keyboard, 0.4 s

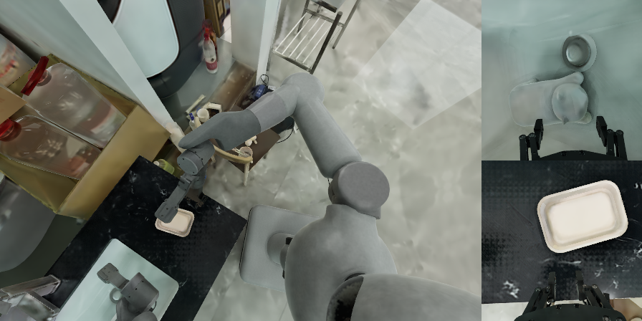R -165 696 77, -22 91 -35, -88 -3 48, 25. L -389 817 -275, -48 79 -39, 44 60 67, 69. Camera 750, 0 95 31, 100 0 0

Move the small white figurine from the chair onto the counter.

R> d11 f16 w55 k7 e11 l2 L> d9 r17 w15 i3 e7 l4
